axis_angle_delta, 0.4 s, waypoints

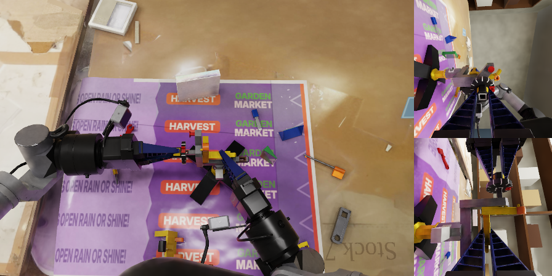R 375 11 151, 68 73 1, 0 -1 100, 11. L 353 108 177, 29 -96 -1, -1 -1 100, 22. Camera 153 -4 862, 34 7 -94, 21 -98 0

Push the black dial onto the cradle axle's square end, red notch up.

right rotation: 0.15 -0.08 -0.99 0.1; gripper: 0.0
left position: 0.2 -1.3 -0.1; rotation: 0.65 -0.01 -0.76 0.3; gripper: 0.0
